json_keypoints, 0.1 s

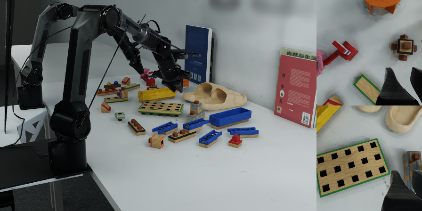R 438 -95 118, 54 28 -79, 55 -83 8, 22. L 482 312 100, 48 -14 -86, -42 -90 -9, 29. Camera -200 -1169 451, 44 84 -30, 89 -46 1
{"right": {"points": [373.6, -128.9, 212.9, 427.0, -78.0, 116.0, 449.9, -112.9, 119.3]}, "left": {"points": [424.0, 328.8, 203.2, 472.0, 289.9, 97.5, 492.5, 333.7, 101.8]}}

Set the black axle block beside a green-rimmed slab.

{"right": {"points": [367.8, -115.7, 214.8, 402.8, -57.3, 113.9, 428.8, -89.0, 112.9]}, "left": {"points": [441.8, 312.5, 202.6, 482.6, 262.2, 98.5, 507.7, 305.4, 99.5]}}
